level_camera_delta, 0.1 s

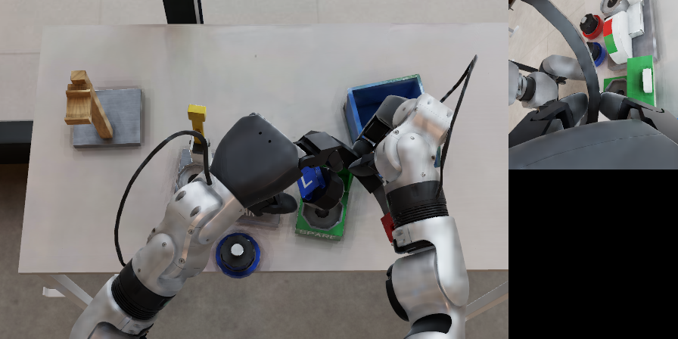R 133 892 324, -66 61 -43, 8 63 77, 9, tips -23 79 126, -23 96 123, -56 47 56. L 65 774 261, 60 80 2, 68 -52 51, 54, tips 14 46 127, 13 109 132, 44 34 51. Camera 1029, 0 94 34, 100 0 0

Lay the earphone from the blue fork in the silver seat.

R500500500500500500491t500500500i500500500 L505506501500500501506t500500500i500500500
